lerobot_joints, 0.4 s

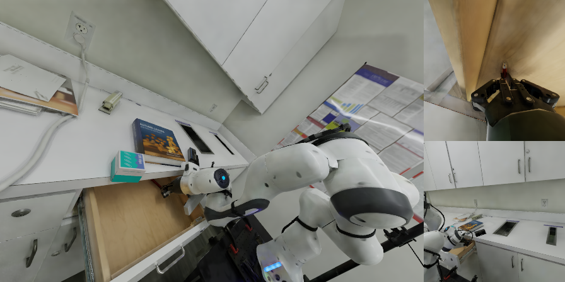R joints 71 53 -37 -133 -8 197 36, 520 253 -139, 52 -8 -85, -29 92 -26, 14. Camera 241 692 357, 46 -84 -29, -60 -53 60
{"j1.pos": 70.8, "j2.pos": 52.8, "j3.pos": -37.4, "j4.pos": -132.5, "j5.pos": -7.7, "j6.pos": 196.7, "j7.pos": 35.9, "grip.pos": 16}

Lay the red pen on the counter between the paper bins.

{"j1.pos": 67.0, "j2.pos": 45.6, "j3.pos": -33.8, "j4.pos": -135.2, "j5.pos": -10.9, "j6.pos": 192.7, "j7.pos": 35.8, "grip.pos": 0}
